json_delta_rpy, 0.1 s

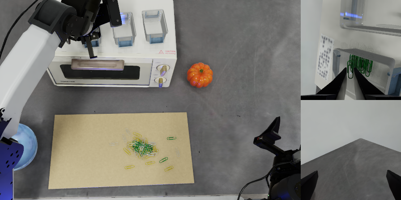R 210 -403 197, 91 -40 -7, -41 -86 -30, 88. L 484 100 247, 62 -2 -78, -77 -20 -61, 8. Camera -5 2 857, 41 -8 -91, -3 -100 7

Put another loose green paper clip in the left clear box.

{"left": {"position": {"x": -1.4, "y": -1.3, "z": 10.1}, "grip": 0.24}}
